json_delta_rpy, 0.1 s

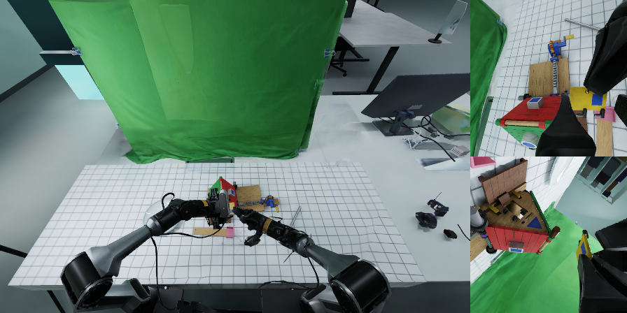R 275 -32 187, 53 82 -23, -38 47 80, 2. L 279 0 199, 36 -62 -70, -92 -11 -38, 56. Camera -58 -43 899, 65 2 -76, 2 -100 -1

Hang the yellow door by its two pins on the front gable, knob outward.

{"right": {"grip": 0.00}, "left": {"position": {"x": -4.2, "y": 4.2, "z": 6.5}}}
